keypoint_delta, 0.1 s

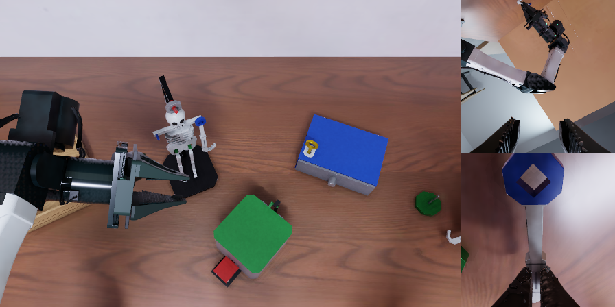R 489 755 184, -27 95 -12, 33 -2 -95, 8. L -74 463 176, 95 31 2, 16 -55 82, 23. Camera 803, -1 90 44, 100 1 0

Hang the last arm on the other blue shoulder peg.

R500487499509502498504503513 L500500500499502496501497504
